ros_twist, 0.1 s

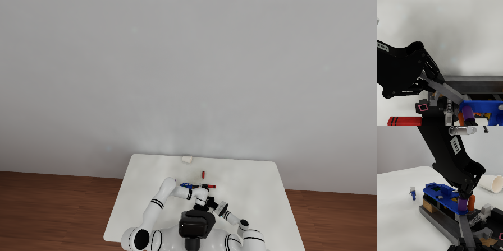R 305 -86 70, 61 68 -41, 75 -66 0, 15. L 357 -34 120, 51 -3 -86, 7 100 0, 2. Camera -51 22 1338, 66 3 -75, 4 -100 0

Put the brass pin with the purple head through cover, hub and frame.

right_twist: {linear: {x: 0.000, y: 0.000, z: 0.000}, angular: {x: 0.02, y: 0.00, z: 0.02}}
right_gripper: {position: 0.026}
left_twist: {linear: {x: 0.001, y: 0.002, z: -0.003}, angular: {x: 0.00, y: 0.00, z: 0.00}}
left_gripper: {position: 0.002}
